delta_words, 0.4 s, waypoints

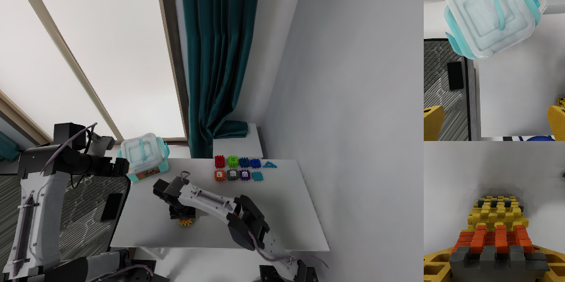R -122 772 259, -1 100 -1, 100 1 3, 44. L -366 520 343, 1 87 49, 100 2 -6, 94. Camera 840, 0 75 67, 100 1 0

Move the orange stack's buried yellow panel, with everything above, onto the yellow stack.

R right 2 down 4 away 3 tipaway 0 close 4 L right 0
